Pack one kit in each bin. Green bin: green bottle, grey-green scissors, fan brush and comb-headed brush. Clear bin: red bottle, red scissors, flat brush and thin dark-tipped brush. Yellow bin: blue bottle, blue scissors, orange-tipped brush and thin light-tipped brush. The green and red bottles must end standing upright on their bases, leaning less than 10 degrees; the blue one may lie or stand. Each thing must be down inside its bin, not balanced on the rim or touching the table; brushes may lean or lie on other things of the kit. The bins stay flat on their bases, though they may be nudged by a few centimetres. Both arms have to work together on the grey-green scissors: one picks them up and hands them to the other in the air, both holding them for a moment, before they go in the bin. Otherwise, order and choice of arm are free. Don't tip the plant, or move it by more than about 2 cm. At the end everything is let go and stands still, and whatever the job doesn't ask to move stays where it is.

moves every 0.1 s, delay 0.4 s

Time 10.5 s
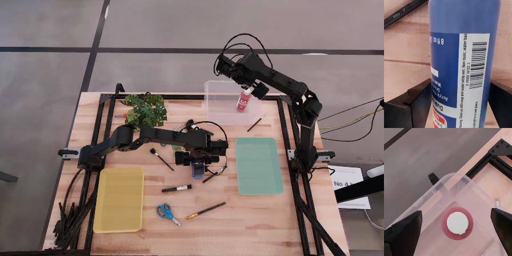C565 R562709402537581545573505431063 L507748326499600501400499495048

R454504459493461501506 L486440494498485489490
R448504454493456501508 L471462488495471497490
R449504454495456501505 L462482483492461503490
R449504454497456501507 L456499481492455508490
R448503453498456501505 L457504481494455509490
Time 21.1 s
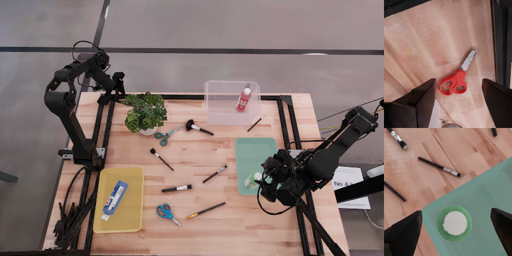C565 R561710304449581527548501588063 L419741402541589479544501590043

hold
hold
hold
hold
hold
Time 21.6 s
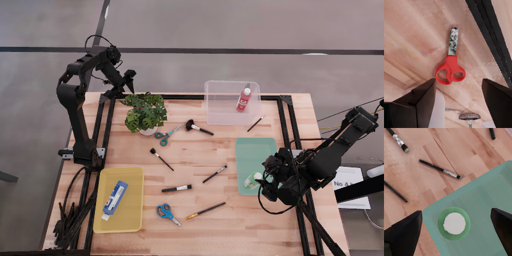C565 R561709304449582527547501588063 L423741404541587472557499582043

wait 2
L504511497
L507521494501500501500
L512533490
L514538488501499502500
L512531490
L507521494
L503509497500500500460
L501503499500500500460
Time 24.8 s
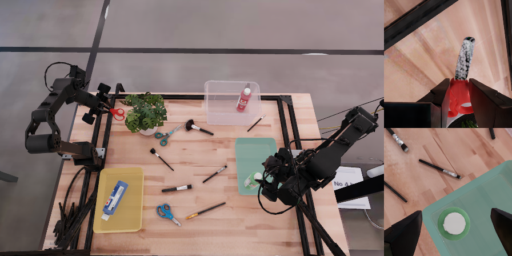C565 R561709304449582527547500588063 L406728375544588518551459576018

L522475471521538509490
L526479474519540507490
L527481477518540506490
L530483478519541504490
L532484479519541502490
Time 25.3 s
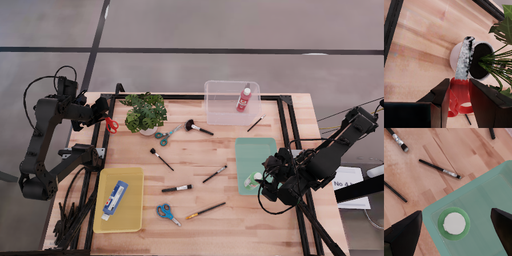C565 R561709304449582527547500588063 L413711358546584529586450510018

L537486480520540499490
L540486480521540497490
R493501506497501501500 L550489480522538495490
R487502512494502501500 L557492481523536493490
R470504526489500508510 L565496484521530489490
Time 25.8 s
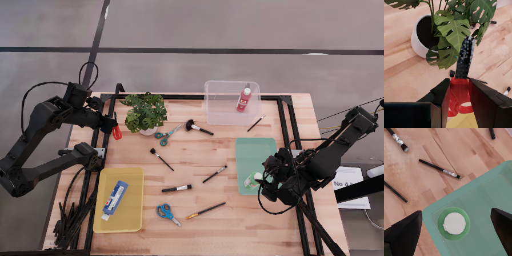C565 R561709304449582527547500588063 L428702348560577519568463436018

R457505537486498514510 L566500488518524486490
R452506541492493522511 L568505491514518484490
R455505539498490526506 L568508494510512483490
R459504535507489526500 L565510497507508482490
R462502531511489525500 L562513500504505482490
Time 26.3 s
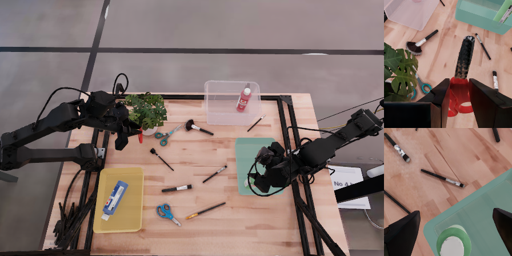C565 R550711314442580517547517587072 L459699341577563505516489402018

R466503527514489523500 L557516502501503483490
R467503525516489522500 L553516503499502483490
R465504522517490520500 L540513503498502487490
R463505520518492519500 L528509503498501490490
R459507512512494511500 L514503502499500494490
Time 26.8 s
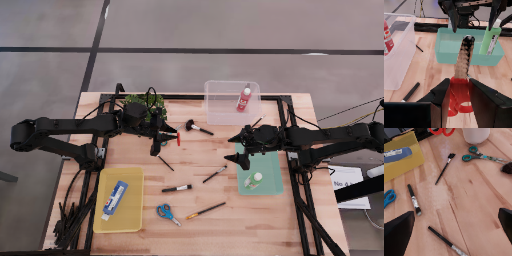C565 R530715331412547507521524595077 L491706340593538499500498400018

R454508505505496505500 L504500501
R463507501501497501500 L500500500
R476504501
R489502500500499500460
R496500500500500500460
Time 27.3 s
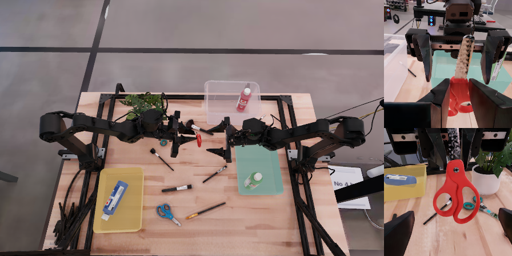C565 R510719338403524502504505600077 L504710341597523497498495400018

R500499500500500501460
R500499500500500501460
R500500500500500500460
R500500500500500500460
hold
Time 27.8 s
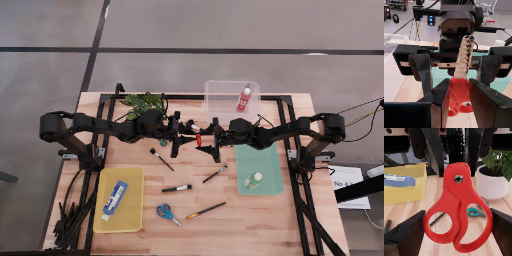C565 R504720338403524501502505600056 L504710341597523497498495400018

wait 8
L500500500500500500517
L500499500500500500517
L500500500500500500514
hold
hold
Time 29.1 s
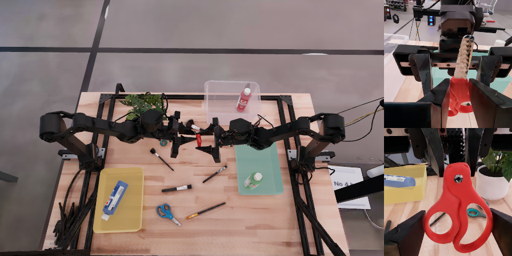C565 R504720338403523501502505600056 L504710341597523497498495400019

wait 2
R511497500 L488498501
R522495500500501500490 L477496501500499501500
R545491501499504498490 L471494505499496508500
R563488502498506497490 L471492508499495515500
R563489510492509492490 L481494512500494522500
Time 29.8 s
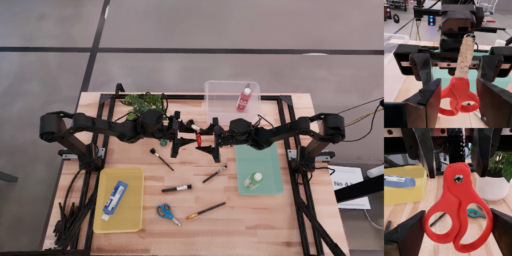C565 R505720338403523501502505600056 L502710341597523498499496400033

R554492516487512488490 L491496513500495525500
R541494524481517483490 L497496513500496528507
R532497529477521480490 L498498514499496531507
R522498534473524478490 L500499514500498533508
R516501535471526477490 L501498515500498533500
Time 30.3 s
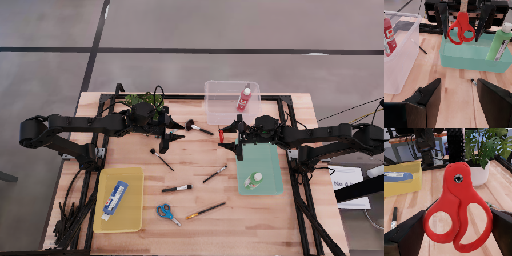C565 R531714342406533510515513598056 L491707345587549504508496400033

R509503536471527477490 L501500515500500533506
R505504537472528477490 L500502515499500533500
R502506537473529477490 L498510517500501531509
R502507537474529477490 L496517520501501529507
R502510537475530476490 L490539523500500526506
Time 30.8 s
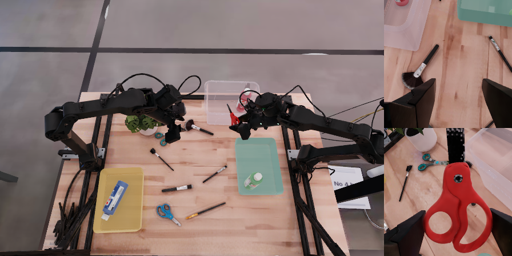C565 R542712358433572520562538569056 L491706352547588506512500401045

R502512536476531475490 L484557525499499524500
R501527534479529476490 L482567521497498521500
R500540533481527477490 L481566516495497518500
R500559520489515486490 L486549510497497510500
R500569507497505495490 L492532506499498503500
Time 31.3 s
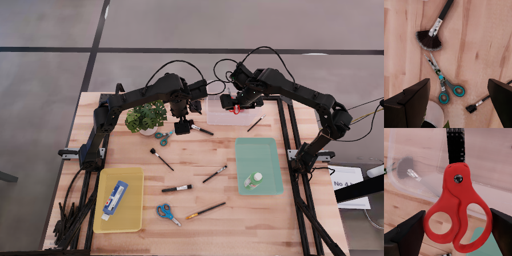C565 R542716377478597505597522511056 L488720362499600504510504401055

R499570501 L497512502
R499560501 L499503501
R499542501
R500529500
R500513500500500500518
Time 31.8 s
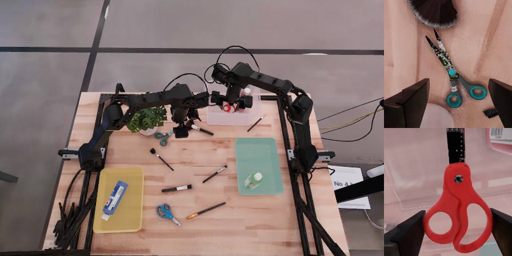C565 R542745386498600492599501485056 L482742367484599500514502401055

R501505499500500499518
R500500500500500500515
hold
hold
hold
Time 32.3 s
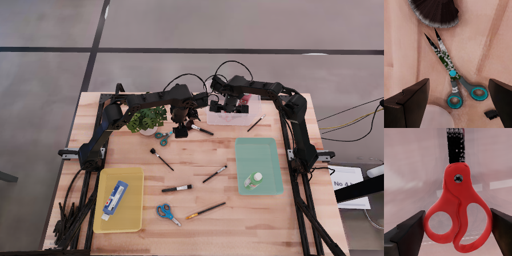C565 R542757386498600492599501485070 L481741367483599500514502401055

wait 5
R501492500 L498504499499500501500
R501483500 L496508498497500502500
R500460500502500502500 L492517497495498505500
R500443499504500504500 L489523497494496507500
R500434500506500507500 L487526496494491508495
R500434500506500508500 L487525497496487508495
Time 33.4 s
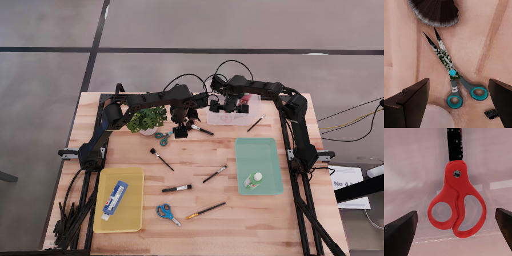C565 R542754386498600492599501485072 L481743367482598499514501401055

R500433500507500508500 L489521499499484507494
R501433499507500508500 L491517500502484506500
R501437500507500508500 L493512501504483505500
R501441500507500508500 L495510502505483504500
R501458500505500505500 L496507502505484503500
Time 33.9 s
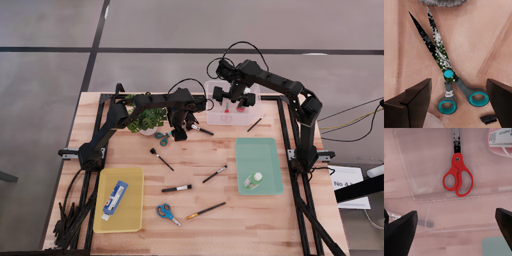C565 R542723386488599502598513486072 L474754365471595487530496405050

R500473499503500503500 L497505502506486503500
R500489500 L498503502504492502473
R500497500 L500502501501497501473
L500502500500500500484
hold
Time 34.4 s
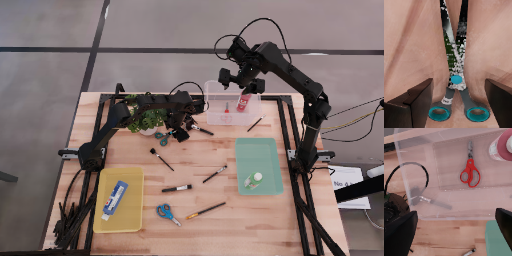C565 R542698386477597511596525488072 L472758366468594487555507417048

L499501500500500500478
L499501500500500500478
L500501500500500500486
L500501500500500500486
L500500500500500500486
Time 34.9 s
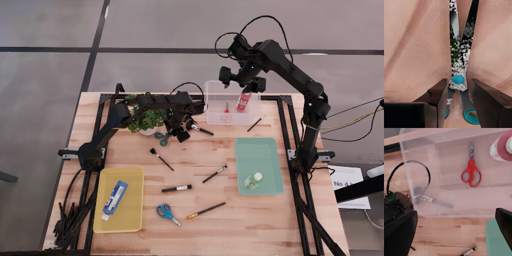C565 R542697386476596511596525488072 L471758366468594488557509418015

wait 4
L505495496501507498490
L510490492503513497490
L524481484508524492490
L535473479513531487490
R499501497502497502500 L545470474517529478490
R498502493504494504500 L550471474519522470490
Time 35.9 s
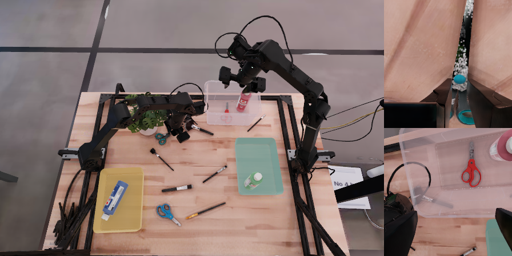C565 R542697386476596511596525488072 L473758364469595491550508414014

R494504483511486509490 L542469476513510463490
R491506474516479513490 L532467476506504459490
R488508466522474517484 L517463479497502458490
R487508462525472519489 L507459480493503458490
R487508460527471520483 L503460482492506460490
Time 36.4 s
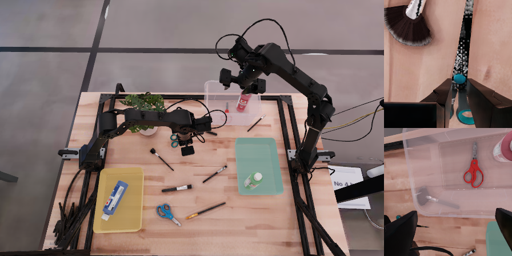C565 R541699383470594515595531498068 L494744352512596524517522404014

R488508460527472520488 L503463482494508461490
R488508460528474520489 L508470485497507464490
R487507459528475521495 L512476488500506467490
R487507460527477521500 L515485491501504472490
R487506462527479521500 L517489492501503474490
